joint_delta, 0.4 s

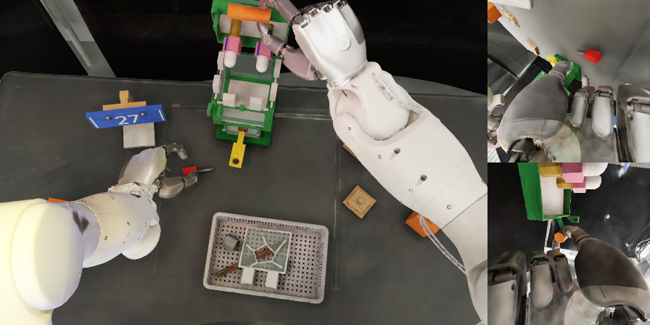R joints 86 -30 -1 65 -95 -43 6, 651 -11 379, 63 72 -30, -49 7 -87, 19, tips -46 -79 197, -44 -106 196, -25 -77 96, -5 -80 91, 13 -87 82. L joints 111 -8 -82 92 28 -46 26, 511 135 58, 25 -55 -80, 84 53 -10, 36, tips -47 73 197, -46 117 197, -25 77 98, -4 79 93, 14 85 83. Camera 237 13 950, 30 0 -95, 1 -100 0

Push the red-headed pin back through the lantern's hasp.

R500500500500500500500481t500500500r500500500 L502571415474383474513502t500501500i500499500m500500500r500500500
